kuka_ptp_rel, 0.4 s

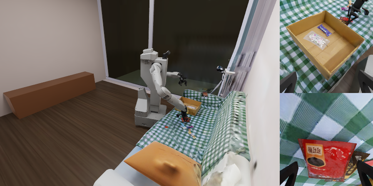R joints -48 -64 92 89 91 35 4, 478 -344 30, 16 25 -96, -31 93 19, 88. L joints -15 49 0 -125 26 38 47, 427 193 323, 34 -75 -57, -88 -46 9, 89. Torso joints -545. Base. Camera 317 -1975 1154, -26 86 -43, 96 29 0

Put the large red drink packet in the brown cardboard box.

R: PTP_REL {A1 2.32, A2 1.01, A3 -2.38, A4 -1.82, A5 1.34, A6 -0.46, A7 -0.41}
R: GRIP(89.2)
